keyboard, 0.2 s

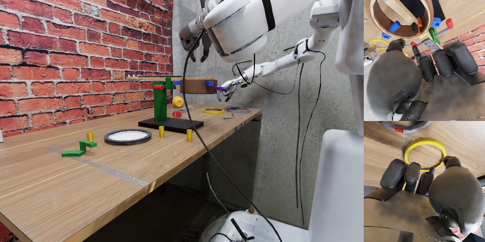R 274 160 1345, -15 96 -22, 81 -1 -58, 30, tips -65 -143 229, -61 -182 228, -30 -140 134, -6 -137 139, 10 -146 127. L 67 -62 890, 7 96 27, -88 -7 46, 21, tips -58 155 217, -56 185 217, -28 153 120, -7 157 116, 12 161 110. Camera 242, 0 22 98, 100 0 0

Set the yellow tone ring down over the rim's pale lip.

R> d1 f6 x1 L> z3
